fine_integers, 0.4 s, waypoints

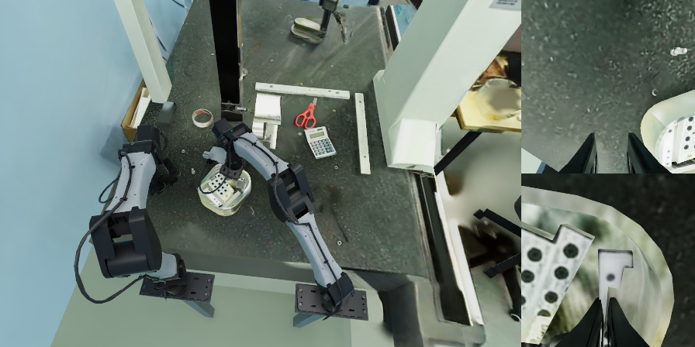R 382 120 38, 4 14 -99, 96 -27 0, 7. L 267 304 129, 19 5 -98, 72 -68 10, 24. Camera -147 -13 932, 52 3 -85, 10 -99 2
38205,11985,3773,-24304,-18489,-1760,729,26694,30428,12949,28388,12372,2945,2444

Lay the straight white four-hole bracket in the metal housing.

38031,11834,3614,-24385,-18507,-1743,0,26683,30379,12962,28363,12397,3033,2418
